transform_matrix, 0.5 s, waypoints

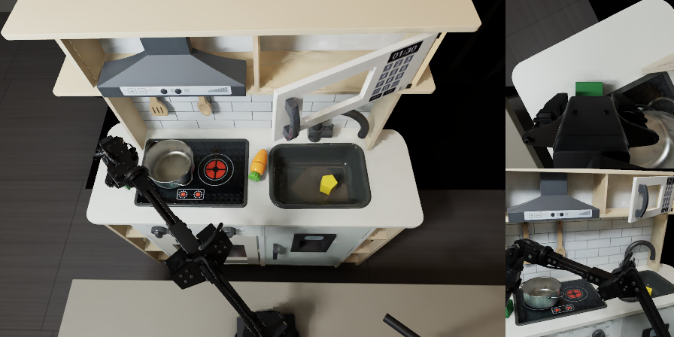R 362 305 65, 18 27 -95, 85 -52 1, 51. Camera 0 -1 736, 46 1 -89, -6 -100 -4
matrix: 0.489 0.854 0.176 0.362 0.811 -0.520 0.269 0.305 0.322 0.011 -0.947 0.065; gripper: 0.051

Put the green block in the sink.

matrix: 0.486 0.859 0.163 0.367 0.816 -0.512 0.267 0.316 0.313 0.003 -0.950 0.024
